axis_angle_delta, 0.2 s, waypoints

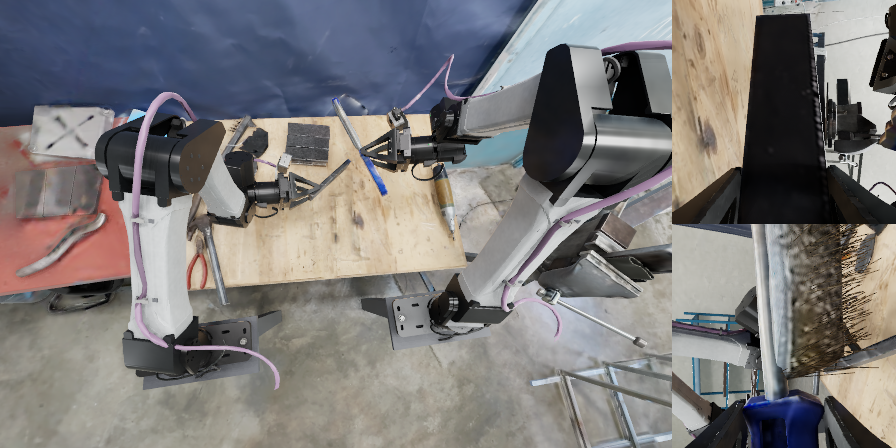R 349 -135 251, 15 96 -24, 16 -26 -95, 38. L 324 -8 135, 4 -98 -19, -5 -19 98, 42. Camera 63 2 741, 26 -9 -96, -13 -99 6

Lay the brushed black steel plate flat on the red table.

right position: -0.4 0.2 -0.8; rotation: 0.17 0.98 0.12 0.4; gripper: 0.0
left position: 0.4 -0.1 3.4; rotation: -0.71 -0.29 -0.65 6.5; gripper: 0.0
